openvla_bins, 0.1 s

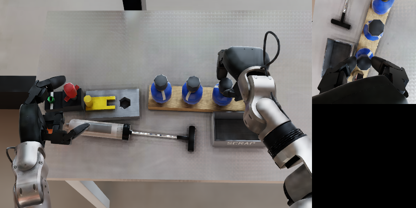R 150 -41 844, -22 45 87, -24 -89 40, 27, tips -12 66 128, -13 101 126, -47 42 59. L -164 -6 778, 87 -46 18, -49 -80 35, 96, tips 17 29 123, 16 142 132, 45 42 56. Camera 865, -3 -39 -92

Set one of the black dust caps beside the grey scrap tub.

128 126 123 128 128 128 42 128 128 128 128 128 128 128 128 128 128 128 128 128 128 128 255 128 128 128 128 128 128 128 128 128
